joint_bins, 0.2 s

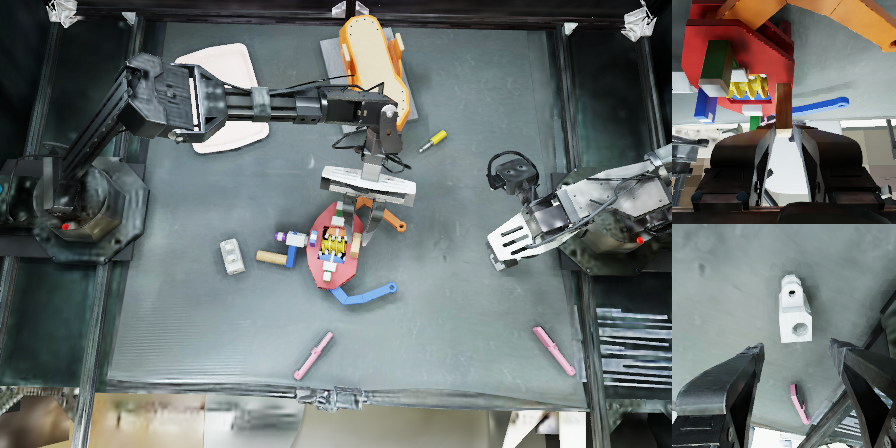R joints 20 -24 51 0 62 88, -78 -282 86, 0 0 -100, 39 -92 -1, 50. L joints 12 40 -22 -43 90 -63, -62 -15 85, -71 12 -69, -16 -99 -1, 14. Camera -284 22 937, 28 0 -96, 2 -100 1

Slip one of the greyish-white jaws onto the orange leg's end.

128 128 128 128 128 128 187 128 128 128 128 128 128 0
